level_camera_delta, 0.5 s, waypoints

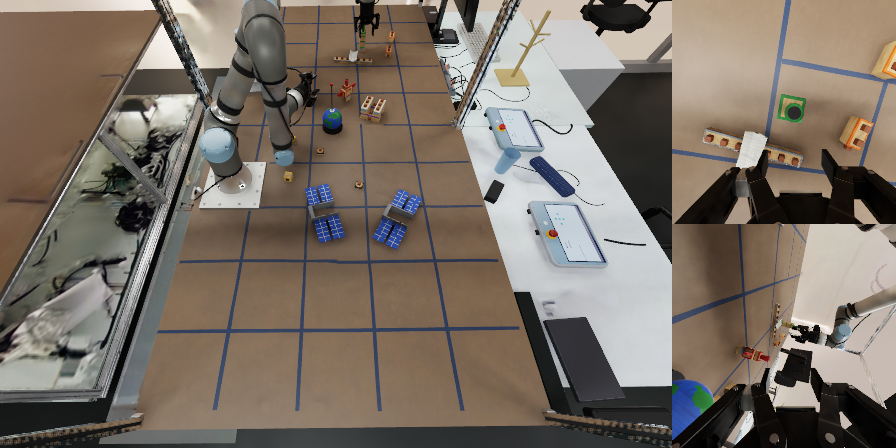R -99 800 1179, 43 20 88, -14 -95 29, 55. L 162 873 1707, 5 100 -1, 98 -5 19, 69. Camera 991, -1 87 49, 100 1 0

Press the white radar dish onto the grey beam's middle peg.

R500501499500500500501 L429531446502536505501
